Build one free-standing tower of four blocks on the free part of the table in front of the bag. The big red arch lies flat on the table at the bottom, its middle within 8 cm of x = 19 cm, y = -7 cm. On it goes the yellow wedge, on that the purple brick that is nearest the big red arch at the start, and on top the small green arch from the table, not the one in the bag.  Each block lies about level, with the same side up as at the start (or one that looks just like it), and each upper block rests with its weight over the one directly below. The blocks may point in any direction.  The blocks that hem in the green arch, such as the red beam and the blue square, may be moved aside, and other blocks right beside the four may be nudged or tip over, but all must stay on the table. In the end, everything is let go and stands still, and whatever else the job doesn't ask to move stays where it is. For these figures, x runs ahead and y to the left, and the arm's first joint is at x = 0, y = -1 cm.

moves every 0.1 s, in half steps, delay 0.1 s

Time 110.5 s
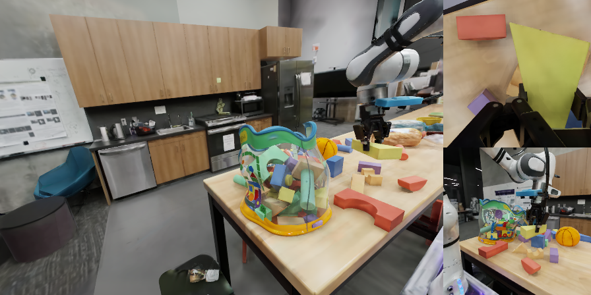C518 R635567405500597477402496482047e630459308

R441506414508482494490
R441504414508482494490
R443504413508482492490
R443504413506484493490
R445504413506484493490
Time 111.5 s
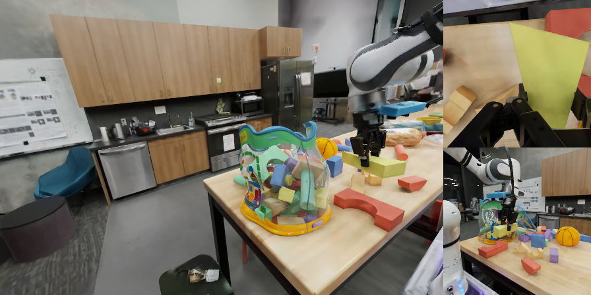C518 R610568376508598480409499459047e637467279

R463558444
R474566461
R478564475507502501490
R482548484507502501490
R485542491507502501490
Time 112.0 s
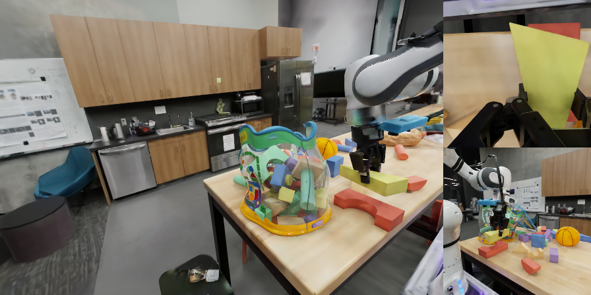C518 R606577368508598480410499457047e640469276

R488538497507504501490
R489536500504504500490
R489534500
R490534502
R490534502
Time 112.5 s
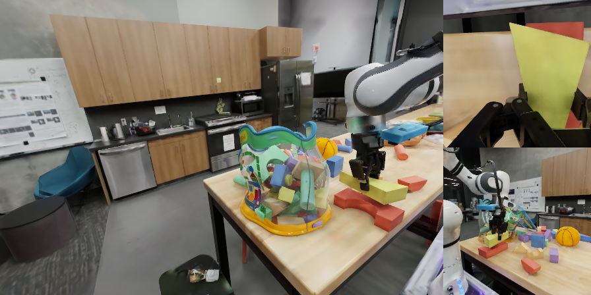C518 R605582367508598481410499457047e640469277

R490534502
R492530501
R492524501
R492518501
R492514501
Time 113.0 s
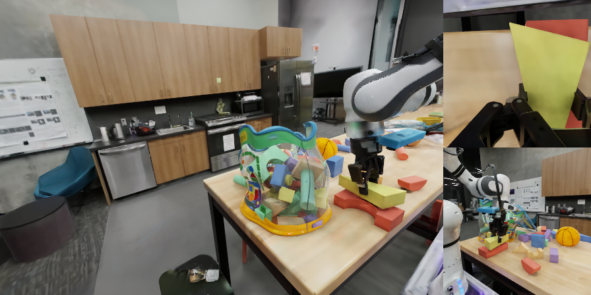C518 R605584367508598480410499457047e639467279

R492512501
R492512501
R494510501
R496508500
R497504499
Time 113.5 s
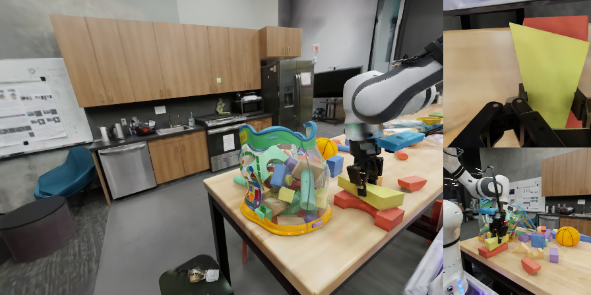C518 R604586367508598482409499458047e639467279

hold
hold
hold
hold
R503500501502500499526
R501502502502500499526
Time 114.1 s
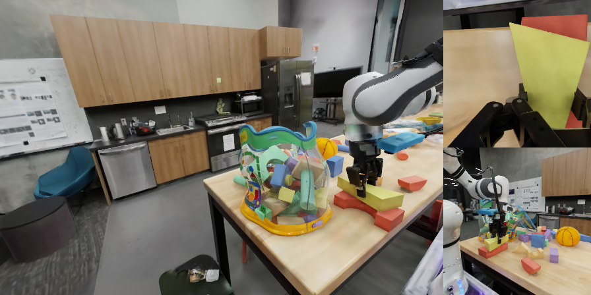C518 R604586367508598482409500458047e639467280

R503502501502498499526
R503502501500498500519
R502498499500498500510
R503494501
R503468501
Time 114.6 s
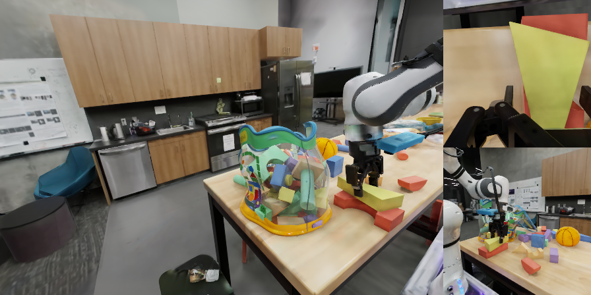C518 R604586368508598482409500458073e639467279

R505440502
R520408522500494500500
R538388542500490500500
R557408561500484500500
R572436571499482498500
R579464573497480497500
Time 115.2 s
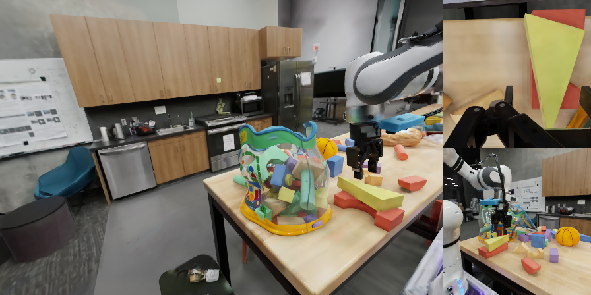C518 R606573374507599486411500455073e641469277

R582482574494480496495
R581490581494480496495
R578494586494480496500
R580496590496480495500
R581498591496478495500
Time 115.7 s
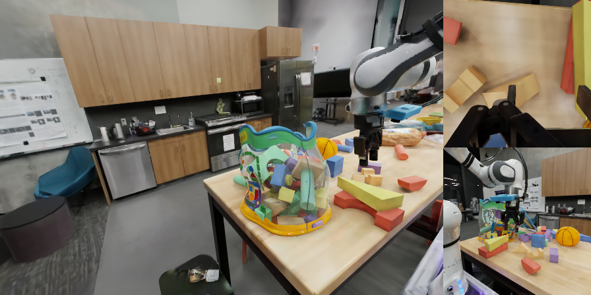C518 R618570386508599486416499446068e639465284

R581498591496478495500
R582498593496478495492
R583498593496480495492
R583498593496480495495
R583498593498480494500
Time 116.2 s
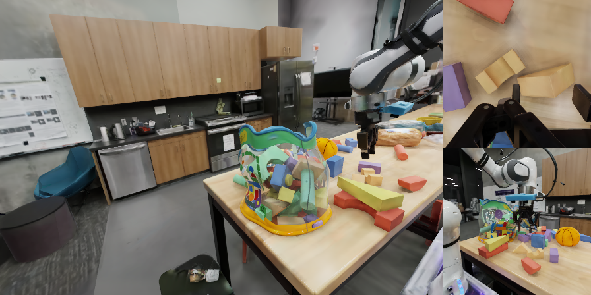C518 R629570401509599487422499437060e636461298

R585498592498478494500
R585498592498478494500
R585502592498478494500
R581506587498480494500
R573508579497482497500
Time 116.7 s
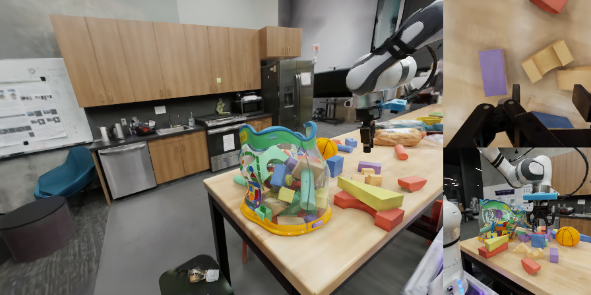C518 R642570417511599489430500428060e633459312

R562508567497484497500
R546516550497488499500
R531524537498492501500
R523526527496494502500
R519524520
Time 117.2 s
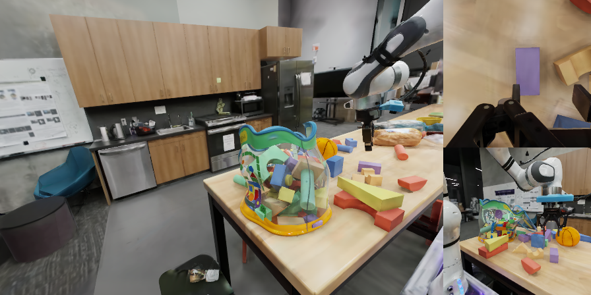C518 R648573425514598489435501424060e630460322

R519520518
R519518518
R518516516
R518516516
R517512514
